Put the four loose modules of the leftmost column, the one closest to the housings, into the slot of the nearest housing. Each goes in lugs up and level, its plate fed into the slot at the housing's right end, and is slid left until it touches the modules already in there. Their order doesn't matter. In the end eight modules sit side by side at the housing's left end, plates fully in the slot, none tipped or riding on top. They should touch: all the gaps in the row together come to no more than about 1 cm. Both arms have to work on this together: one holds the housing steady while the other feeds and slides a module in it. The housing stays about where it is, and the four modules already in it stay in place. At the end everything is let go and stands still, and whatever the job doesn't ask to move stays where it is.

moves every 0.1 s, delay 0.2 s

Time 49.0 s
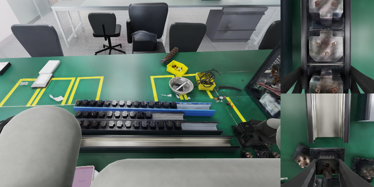C545 R620654323473596501501499600032e625544258 L398661323543590499499499400062e415574259

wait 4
R498498501
R496497502
R495497501
R497497500
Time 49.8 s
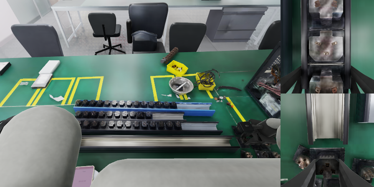C545 R620654323473596501501499600032e625544258 L398661323543590499499499400062e415574259

R498498499
R497498500
R496498500
R494498500
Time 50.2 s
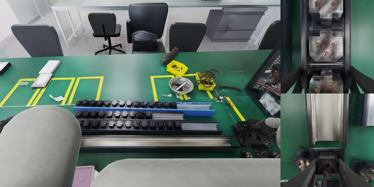C545 R618653323473596501501499600032e625543259 L398661323543590499499499400062e415574259

R495498500
R495498500
R496499500
R495499501
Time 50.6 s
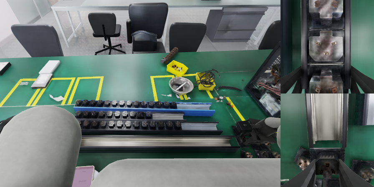C545 R618653323474597501502499600032e625542259 L398661323543590499499499400062e415574259

R495499501
R496499500
R497499500
R497499500
R497499500
R497499500
R498499500
R500498500
hold
R499498500
R498498500
R497498500
R497498500
R497499500
R497499500
R498499500
R498499500
R497499500
R498499500
R498499500
R499499500
R500499500
R500500500
hold
R498500500
R498501500
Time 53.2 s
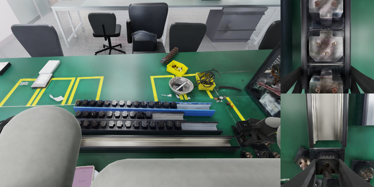C545 R618652323474597501501499600032e625542259 L398661323543590499499499400062e415574259

R498501500
R498501500
R498500500
R498500500
R498500500
R498500500
R498500500
R498500500
R499501500
R500501500
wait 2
R499501500
R498501500
R498500500
R498500500
R498500500
R498500500
R498500500
R498500500
R498500500
hold
R501500500
R503500500
R509500500
R513500500
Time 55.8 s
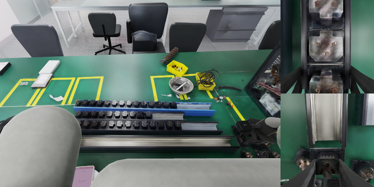C545 R618653323474596501502499600032e625542259 L398661323543590499499499400062e415574259

R514500499
R514502498
R515504499
R516505499
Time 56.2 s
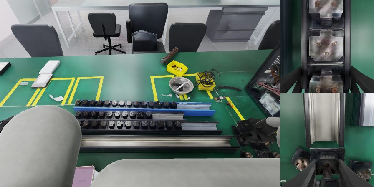C545 R619653324471596503501498600032e625544258 L398661323543590499499499400062e415574259

R515504498
R513503497
R511502497
R509501496
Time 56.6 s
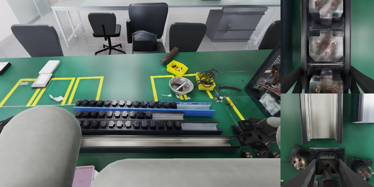C545 R620654325470595503502498600032e625546258 L398661323543590499499499400062e415574259

R509500496498500497490
R510500496498500497490
R511500496499500497490
R511500497499500497490
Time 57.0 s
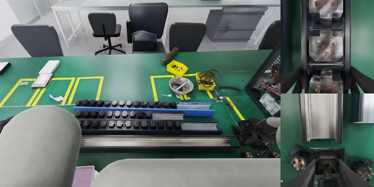C545 R620654325470595503501498600032e625547258 L398661323543590499499499400062e415574259

R511500497499500497490
R511500497499500497490
R508500497
R506499498
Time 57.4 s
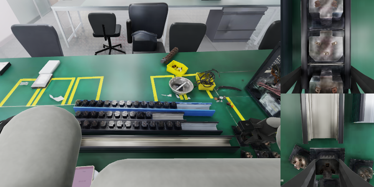C545 R621654325471596502501498600032e625547258 L398661323543590499499499400062e415574259

R504499499
R503498500
R502499500
hold
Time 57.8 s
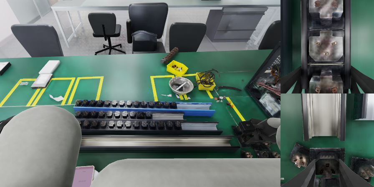C545 R622655325472596502501498600032e625547258 L398661323543590499499499400062e415574259

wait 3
R498498499
R497497498
R495497499
R493497499
R492496500
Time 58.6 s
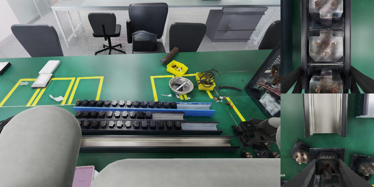C545 R623654324473596501500499600032e625546258 L398661323543590499499499400062e415574259

R494496500
R495497502
R497497503
R497497503
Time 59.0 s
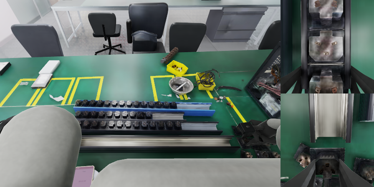C545 R621654322473596500500500600032e625544258 L398661323543590499499499400062e415574259

R497497503
R497497503
R498497502
R499498501
hold
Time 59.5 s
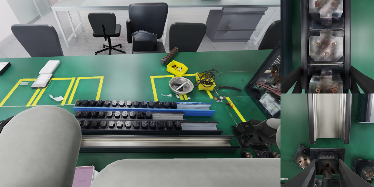C545 R620654323473596501500499600032e625544258 L398661323543590499499499400062e415574259

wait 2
R497498501
R495497502
R495497502
R498497500
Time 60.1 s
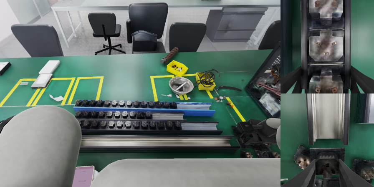C545 R619654323473596501501499600032e625544258 L398661323543590499499499400062e415574259

R498498499
R497498499
R496498500
R494497500
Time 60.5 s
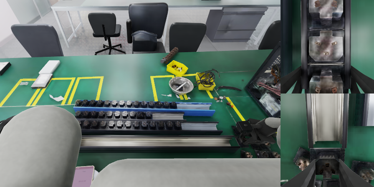C545 R618653323473596501501499600032e625543258 L398661323543590499499499400062e415574259

R495498500
R495498500
R495499500
R495499501
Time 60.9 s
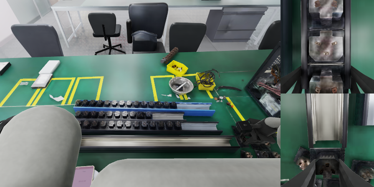C545 R618653323474597501501499600032e625542259 L398661323543590499499499400062e415574259

R495499500
R496498500
R496499500
R496499500
R497499500
R497499500
R498498500
R500498500
hold
R499498500
R498498500
R497498500
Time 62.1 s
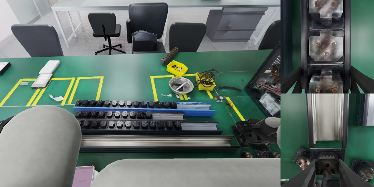C545 R618653323474596501501499600032e625542259 L398661323543590499499499400062e415574259

R497499500
R497499500
R497499500
R497499500
R498499501
R498499500
R497499500
R497499500
R499499500
R500500500
hold
R499500500
R498501501
R498501500
R498501500
R498501500
R498501500
R498501501
R498501501
R498501500
R498501500
R498501501
R499501501
R500501500
R500502500
R499502500
R498502500
R497501500
R497501500
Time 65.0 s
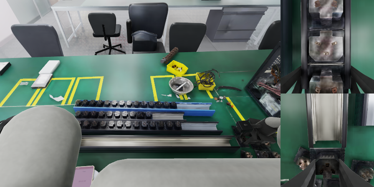C545 R618653323473596501501499600032e625542259 L398661323543590499499499400062e415574259

R498501500
R498501500
R497501500
R498501500
R498501500
R498501500
R498501501
R500501500
R503501500
R508501501
R512501501
R513501499
R513503498
R515505499
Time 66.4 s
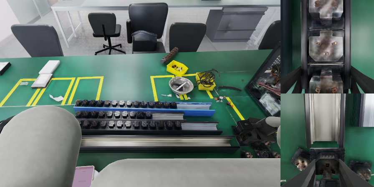C545 R618652324471596502500498600032e625543258 L398661323543590499499499400062e415574259

R515505499
R514505498
R512505497
R510504498
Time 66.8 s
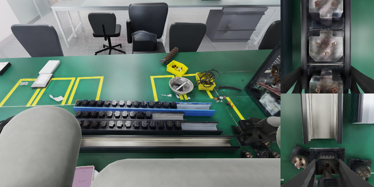C545 R620653325470595502501498600032e625546258 L398661323543590499499499400062e415574259

R508502496
R507500496499501497490
R508500496499501497490
R509500497499501497490
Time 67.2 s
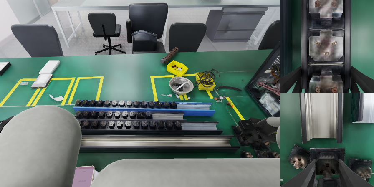C545 R620654325470595502501498600032e625547258 L398661323543590499499499400062e415574259

R511501498499501497490
R511501498499501497490
R511501498499501497490
R511500498499501497490
R508500498
R506500499
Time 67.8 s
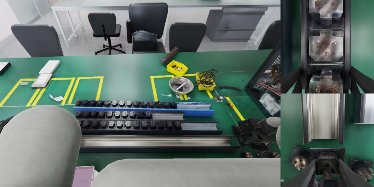C545 R620654325470596502500498600032e625546258 L398661323543590499499499400062e415574259

R504500499
R502500499
hold
hold
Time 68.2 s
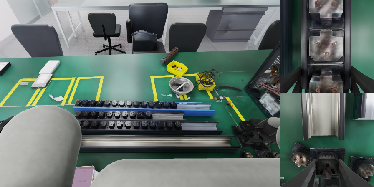C545 R622654325472596502501499600032e625546258 L398661323543590499499499400062e415574259

hold
R498498500
R496498500
R494498500
R493497501
R493497500
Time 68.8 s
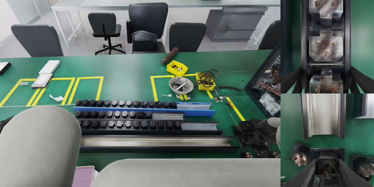C545 R622654325473596501502499600032e625546258 L398661323543590499499499400062e415574259

R494497500
R496497501
R498497501
R499497502
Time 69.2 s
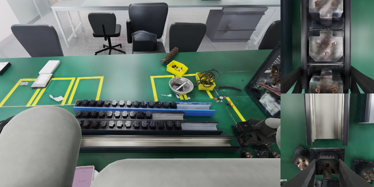C545 R620655323473596500501500600032e625546258 L398661323543590499499499400062e415574259

R499498502
R498497502
R498497502
R499498502
R500498502
R500498501
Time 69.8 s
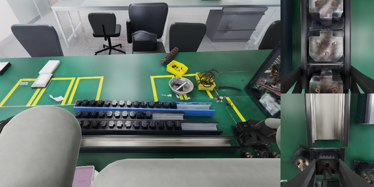C545 R619655323473596500501500600032e625545258 L398661323543590499499499400062e415574259

R500498501
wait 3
R499498500
R498498500
R497497500
R496497500
R496497500
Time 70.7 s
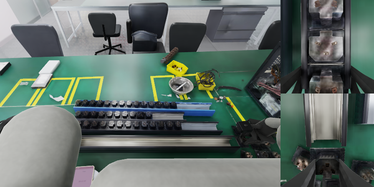C545 R619654324473596501501499600032e625545258 L398661323543590499499499400062e415574259

R497498499
R496498499
R496498500
R498498500
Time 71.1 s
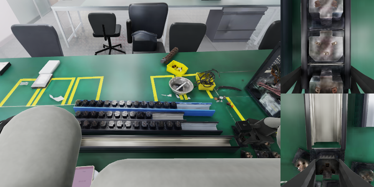C545 R618654324472596501501499600032e625544258 L398661323543590499499499400062e415574259

hold
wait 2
R494499500500500500508
R489499500
R481499500
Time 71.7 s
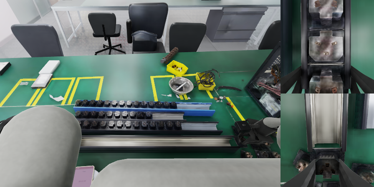C545 R617654324473596501501500600032e625544258 L398661323543590499499499400062e415574259

R477498501
R471498500
R469498501
R467498501
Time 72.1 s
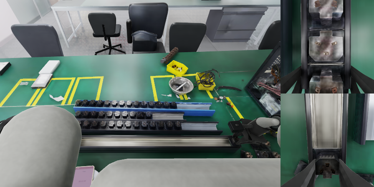C545 R609654324473596501502500600032e625543258 L398661323543590499499499400062e415574259

R467498502
R465499503
R465498503
R466498502
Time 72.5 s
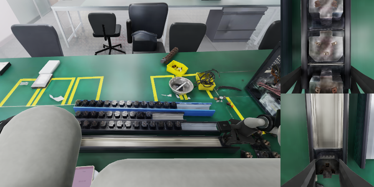C545 R599653323473596500502501600032e625544258 L398661323543590499499499400062e415574259

R466498502
R466498502
R466498502
R465498502
